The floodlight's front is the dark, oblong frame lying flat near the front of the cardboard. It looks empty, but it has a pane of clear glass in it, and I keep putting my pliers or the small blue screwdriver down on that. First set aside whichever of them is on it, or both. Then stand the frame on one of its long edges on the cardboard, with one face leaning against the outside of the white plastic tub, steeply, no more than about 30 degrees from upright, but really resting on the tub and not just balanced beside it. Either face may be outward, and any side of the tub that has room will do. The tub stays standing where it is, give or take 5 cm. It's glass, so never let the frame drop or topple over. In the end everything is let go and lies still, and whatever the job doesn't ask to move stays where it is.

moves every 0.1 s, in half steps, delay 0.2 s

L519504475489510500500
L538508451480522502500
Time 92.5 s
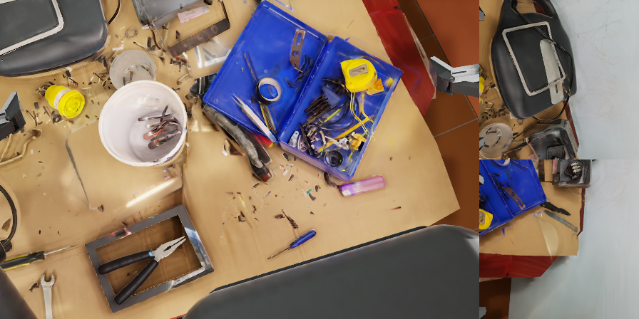C580 R581661323461560570588500548107e600653210 L415659305503558581600500497107e447656198

L527504461485518505500
L529512462483518504500
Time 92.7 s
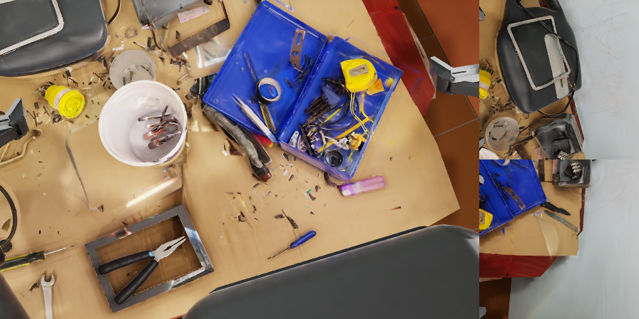C580 R581661323461560570588500548107e600653210 L416659303506561579600498494107e446656197

L540520450477522503500
L529514460482518506500
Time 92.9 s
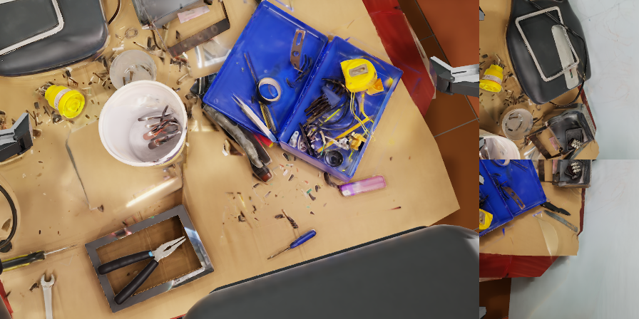C580 R581661323461560570588500548107e600653210 L420660298511567574599499485107e439653193

L529518460484518507500
L540524450480522507500
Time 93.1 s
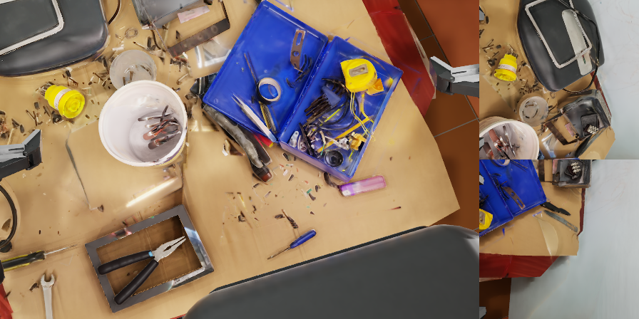C580 R581661323461560570588500548107e600653210 L424662293515572568598499478107e434650190

L533520457482518506500
L530524458482520506500
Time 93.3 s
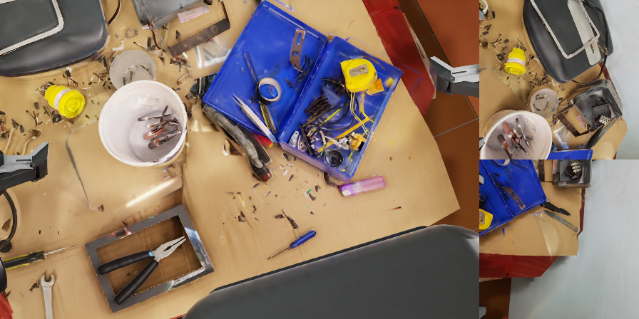C580 R581661323461560570588500548107e600653210 L427664289518576562596500472107e430648187

L538530451480522507500
L533526457484518508500e481482483
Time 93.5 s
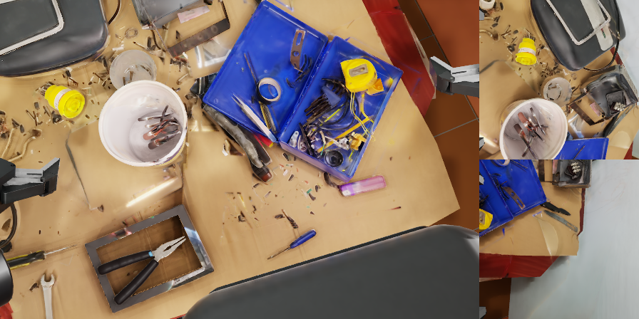C580 R581661323461560570588500548107e600653210 L430666285521580556594500466107e426645185

L533528457484518508486e484484487
L540536451481522509486
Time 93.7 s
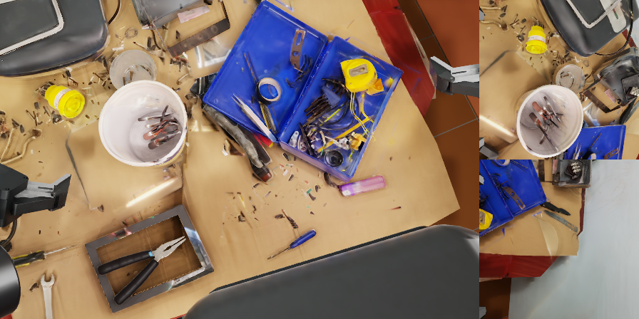C580 R581661323461560570588500548107e600653210 L434668280522584549591500459107e423643183

L530528458485518509490
L530530458485518509464
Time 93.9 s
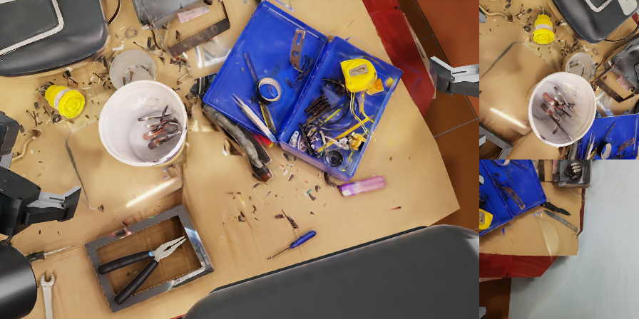C580 R581661323461560570588500548107e600653210 L437671276522588542588500453100e422641182

L535538452483522510467
L529532460485518509477
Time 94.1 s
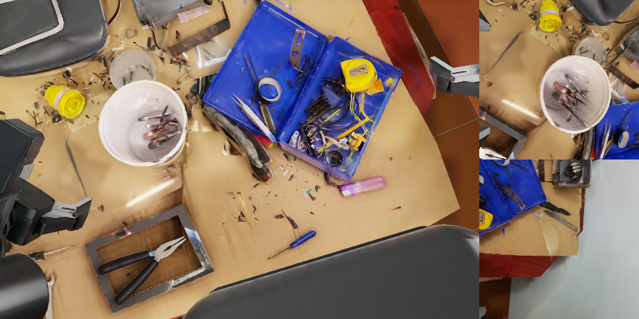C580 R581661323461560570588500548107e600653210 L440674272522590536585500447089e419638181

L528532459487516510494
L534536455487520512500
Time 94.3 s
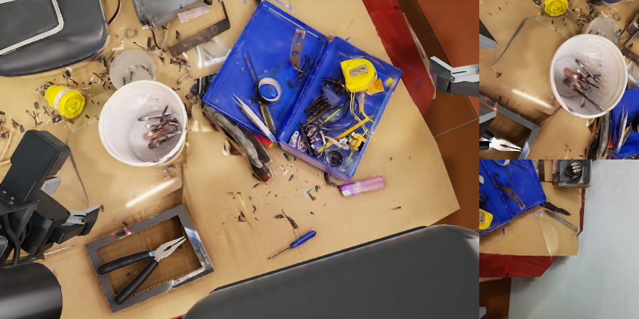C580 R581661323461560570588500548107e600653210 L444678267521593529581500441064e417636181

L532532459485518509500
L531536461485518509500
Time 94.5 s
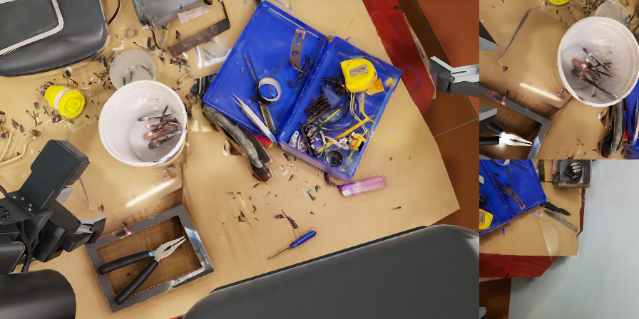C580 R581661323461560570588500548107e600653210 L446681263519595525577501437061e415635181

L535546458486520514500
L529536462489516511500
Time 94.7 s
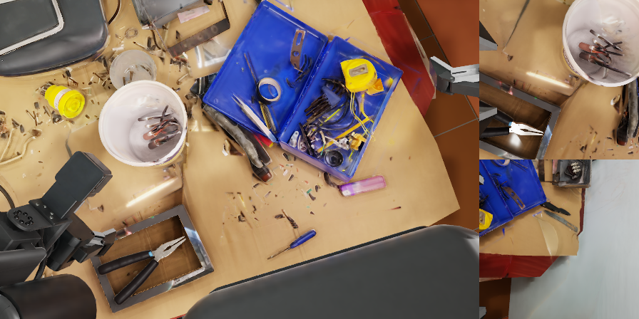C580 R581661323461560570588500548107e600653210 L449684259517597519573501432061e415635182

L531540461488516508500
L528538464489516511500
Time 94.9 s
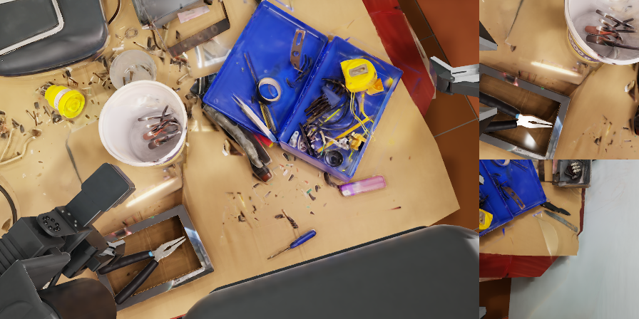C580 R581661323461560570588500548107e600653210 L452688255513598514568501427061e416636183

L526538463489516511500
L517522481493508506500
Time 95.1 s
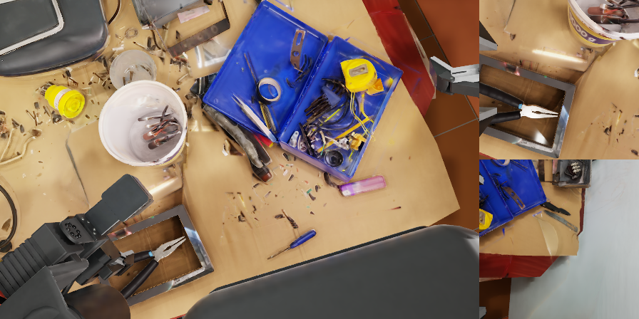C580 R581661323461560570588500548107e600653210 L455692251510599509564501423061e416637184

L513518484496506505500
L512520486496508505500
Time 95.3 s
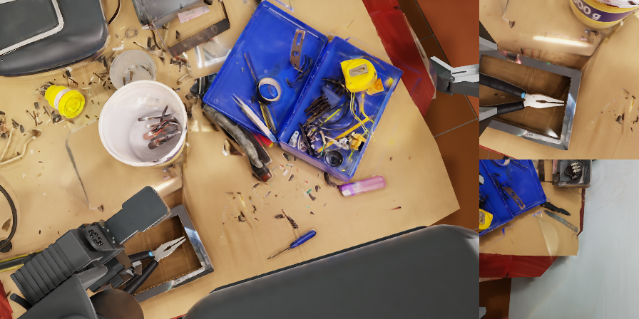C580 R581661323461560570588500548107e600653210 L457695249507600506561501421061e417637184

L516520483494508504500e525518487
L512514487498506506500e530522480
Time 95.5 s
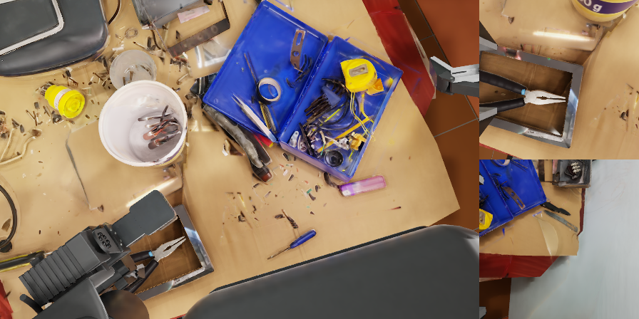C580 R581661323461560570588500548107e600653210 L458697247505600504559500419061e418639185

L511516483497502503500
L510514487495504502500
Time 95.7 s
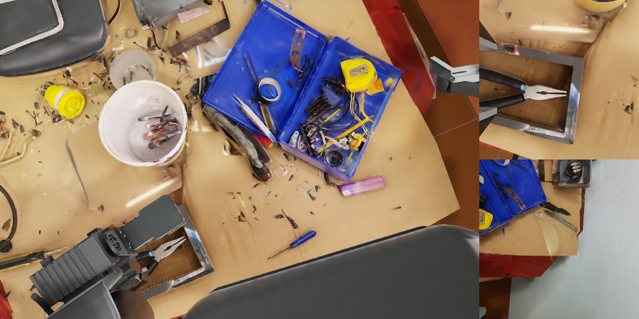C580 R581661323461560570588500548107e600653210 L459698246503600503556501417061e420640184

L508512490497504503500
L508510492499504502500e531516472
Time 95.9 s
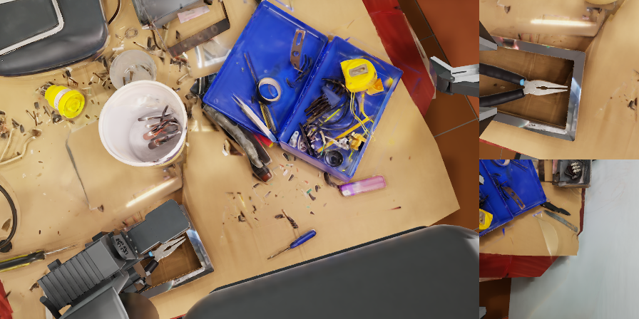C580 R581661323461560570588500548107e600653210 L460700244502600502555501417061e422641182

L508510492497504501500e537518463
L505510487
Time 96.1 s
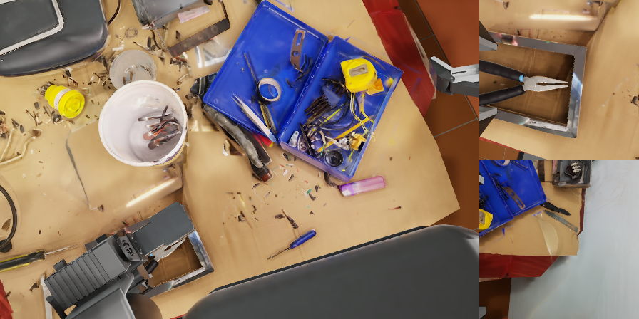C580 R581661323461560570588500548107e600653210 L461701244501600502554501416061e423642182

L503506493
Le509504493
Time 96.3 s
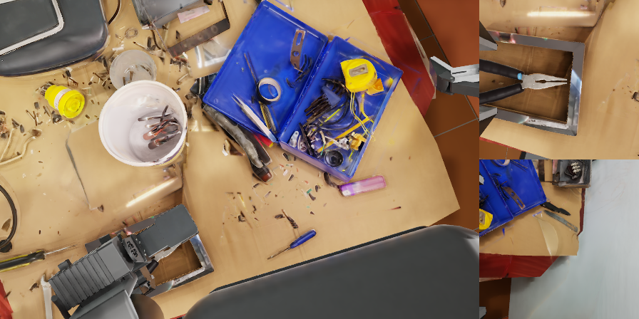C580 R581661323461560570588500548107e600653210 L461702243500600501553500415061e426643178

Le509504495
hold
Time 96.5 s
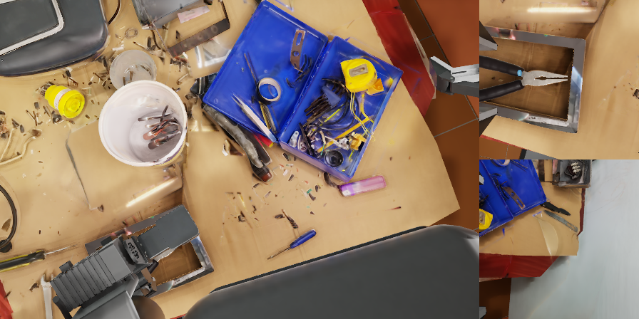C580 R581661323461560570588500548107e600653210 L462702242501600500553500415061e427644178

hold
hold
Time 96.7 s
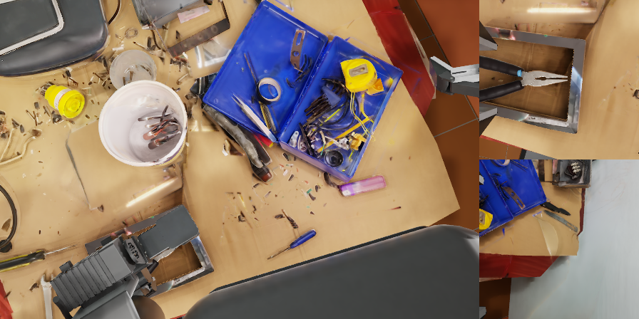C580 R581661323461560570588500548107e600653210 L462702242501600500553500415061e427644177

L504530502
L507560505
L505544498
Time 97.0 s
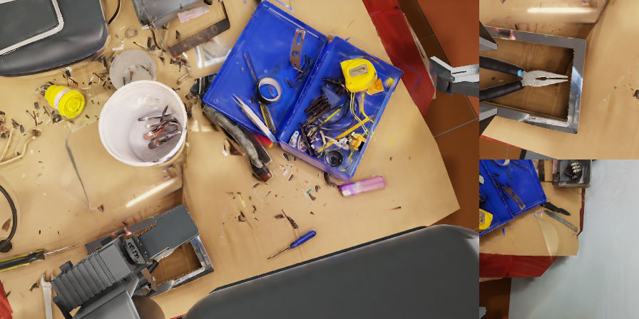C580 R581661323461560570588500548107e600653210 L462703243500600501553500415061e428644177

L503532499e530512484
L504538502e534514481
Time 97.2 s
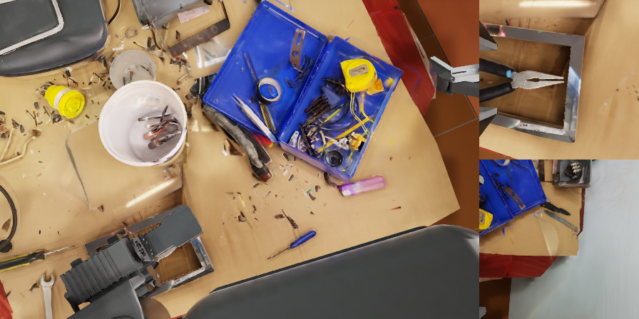C580 R581661323461560570588500548107e600653210 L462709243500600501553500415061e430645176

L504538495
L502530496
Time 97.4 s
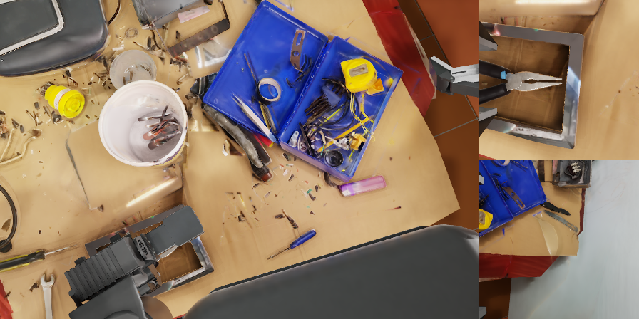C580 R581661323461560570588500548107e600653210 L462712244500600501553501415061e432646175

L498514499499498502460
L501504498499498502460
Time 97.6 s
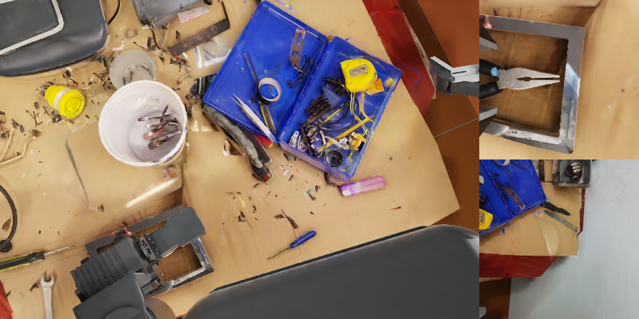C580 R581661323461560570588500548107e600653210 L463716243500600500553500415061e434647174

L503502499500500500460
L503500499499500497460
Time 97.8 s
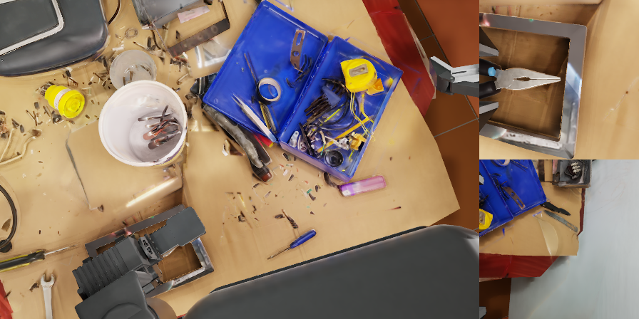C580 R581661323461560570588500548107e600653210 L462717243499600500554501416049e435647174

L503500499499500497460
L503482499
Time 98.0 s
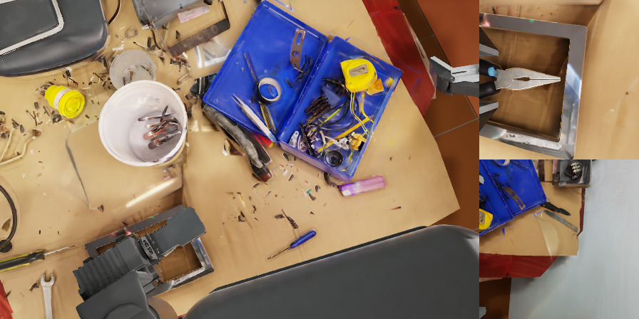C580 R581661323461560570588500548107e600653210 L462717243499600500554501416049e435647174

L503464499
L487454516
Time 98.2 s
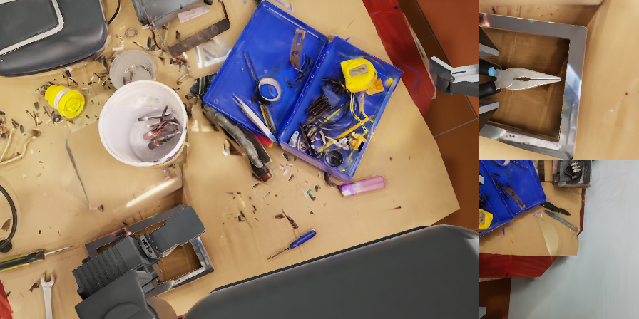C580 R581661323461560570588500548107e600653210 L462717243500600500554500416049e435647174

L477456525
L480472522e493498506
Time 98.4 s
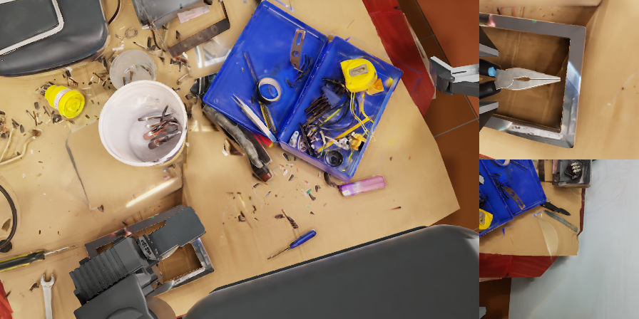C580 R581661323461560570588500548107e600653210 L463714242500600499554499416049e434647174

L490488513e505502498
hold
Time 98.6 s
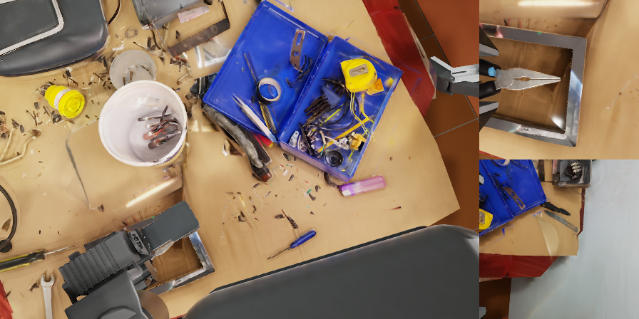C580 R581661323461560570588500548107e600653210 L460709245500600499553499415049e432646176

hold
hold
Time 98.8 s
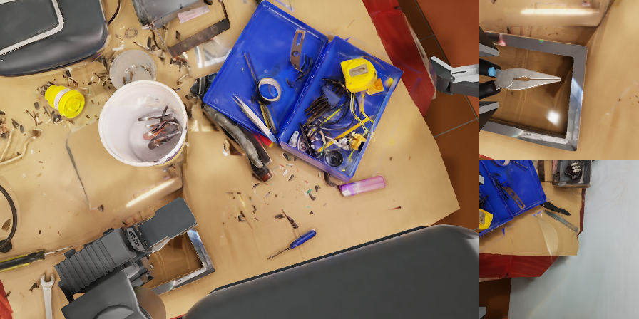C580 R581661323461560570588500548107e600653210 L460709245500600500554499416049e432646176

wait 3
L478498521502502501490
L457498541500504500490
L456498538
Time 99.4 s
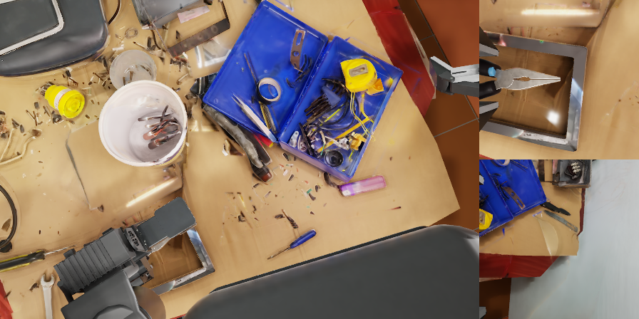C580 R581661323461560570588500548107e600653210 L460708246501600500553499415049e432646176

L454498539503502503490
L449502544501506503490
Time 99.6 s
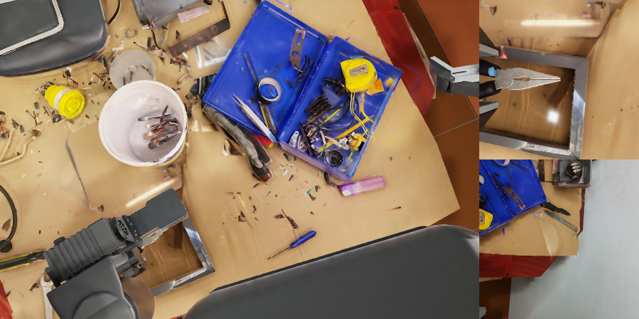C580 R581661323461560570588500548107e600653210 L456708250501600499552499415049e430646178

L454498537e466486531
L454498539e465484533
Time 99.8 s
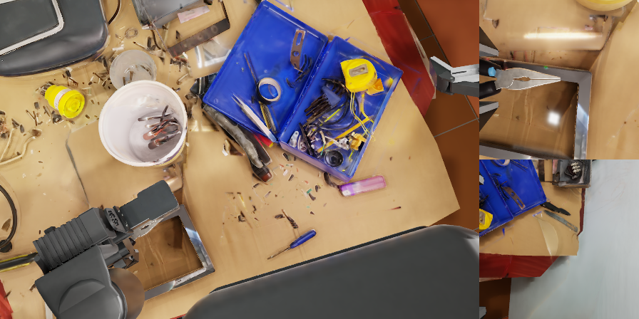C580 R581661323461560570588500548107e600653210 L452709254501600500550499414049e428645180

L449498546499504502490
L454496537
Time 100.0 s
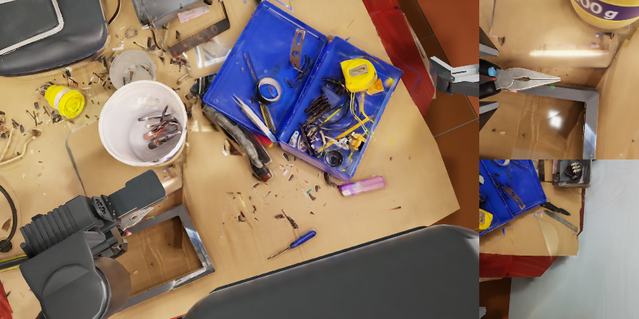C580 R581661323461560570588500548107e600653210 L448709257501600500550500413049e425644183

L454496539501502503490
L449500544500504500490
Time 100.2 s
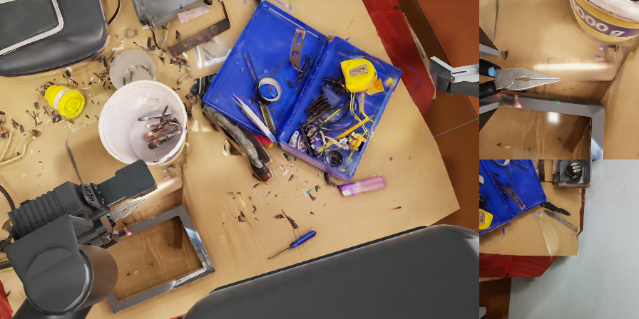C580 R581661323461560570588500548107e600653210 L444708261500600500548499413049e423643186

L454498539
L454498539501502503490e477484529
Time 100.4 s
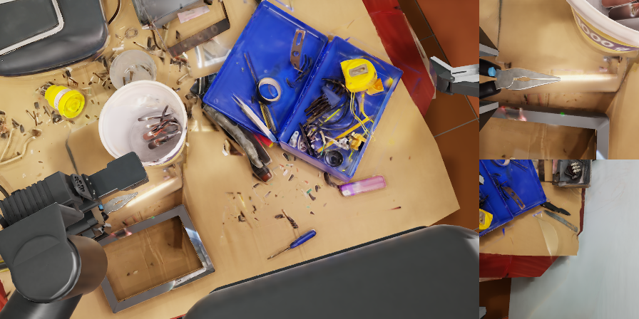C580 R581661323461560570588500548107e600653210 L440709265501600499547499412049e422642188

L451500545500506500490e475482535
L454496537
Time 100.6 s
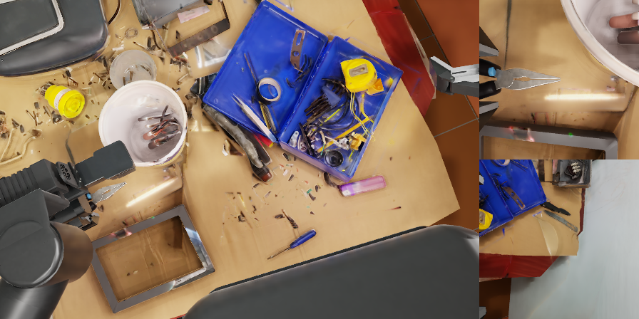C580 R581661323461560570588500548107e600653210 L436709269501600500546499411049e420641190

L460506533
L463516532499502502490
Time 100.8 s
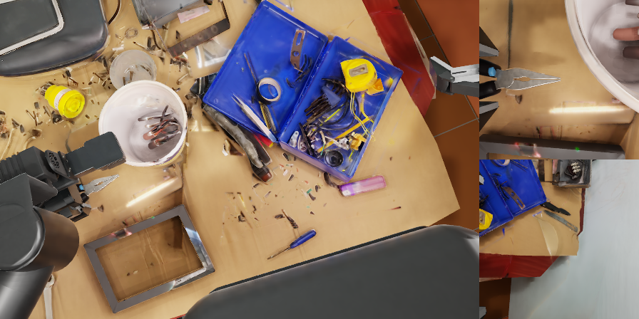C580 R581661323461560570588500548107e600653210 L432709273501600500544499410049e418640193

L470510526
L486518514
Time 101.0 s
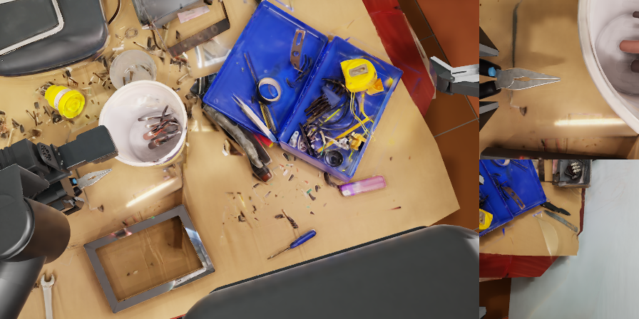C580 R581661323461560570588500548107e600653210 L428710276500600500543499410049e418640195

L495528507
L497530501
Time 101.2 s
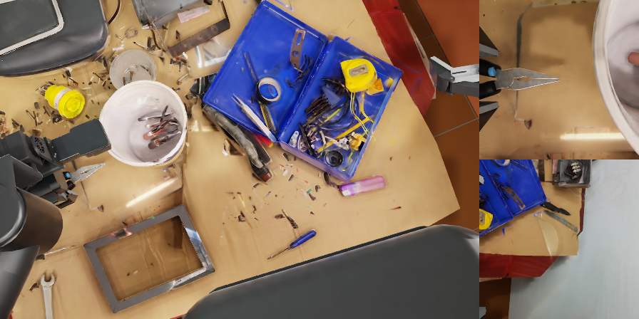C580 R581661323461560570588500548107e600653210 L426711278499600500543500410049e418640197

L499524502
L500520500
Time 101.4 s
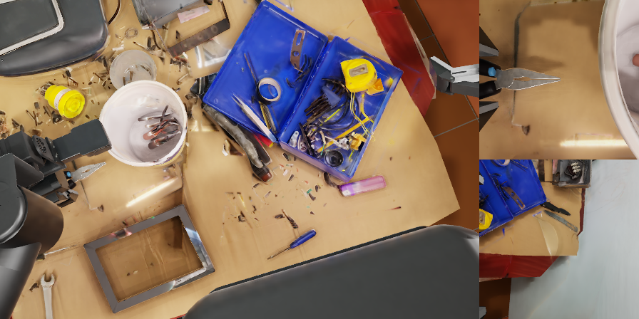C580 R581661323461560570588500548107e600653210 L425714279499600500543500410049e419641198

L500514500
L498512499
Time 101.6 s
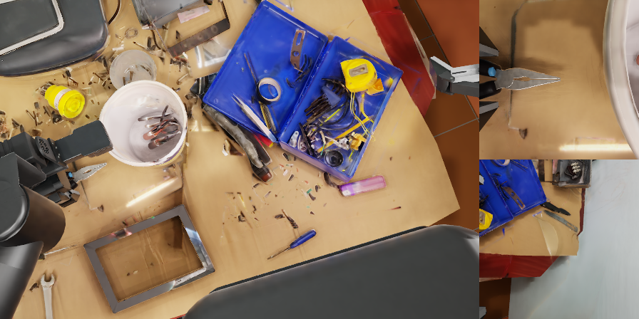C580 R581661323461560570588500548107e600653210 L425716279499600500543500410049e419641198

L498514499
L500514500
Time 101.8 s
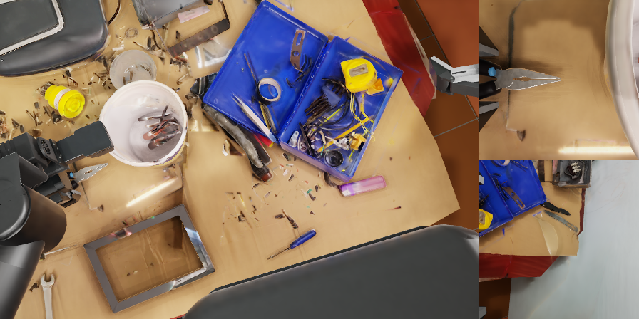C580 R581661323461560570588500548107e600653210 L425717279499600500543500410049e420641198

L500514500
L500510500
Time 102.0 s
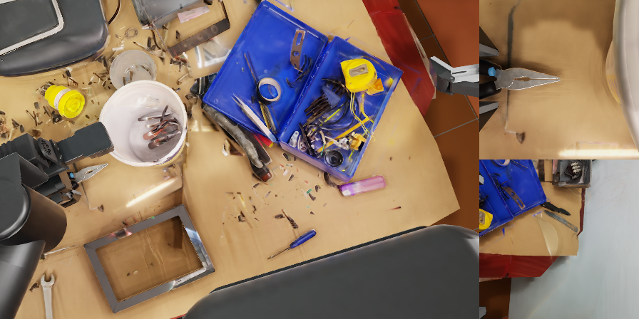C580 R581661323461560570588500548107e600653210 L425719279499600500543500410049e420642198

L500504500500500500514
L500502500501500498512
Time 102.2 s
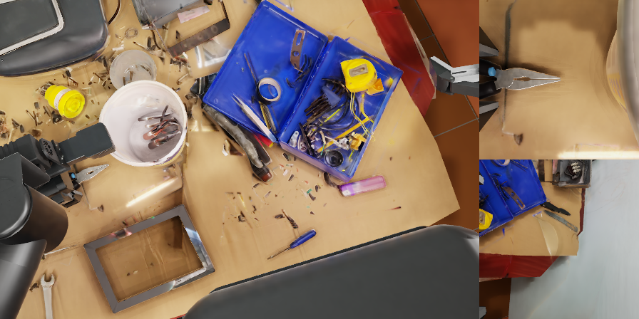C580 R581661323461560570588500548107e600653210 L425720279499600500543500410049e421642199

L500502500501500498509
hold
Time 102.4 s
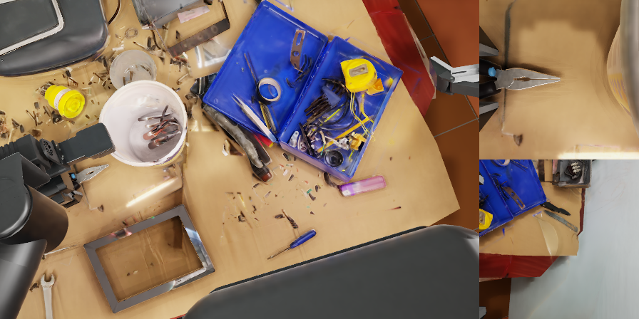C580 R581661323461560570588500548107e600653210 L425720279500600500543500410054e421642199

hold
hold
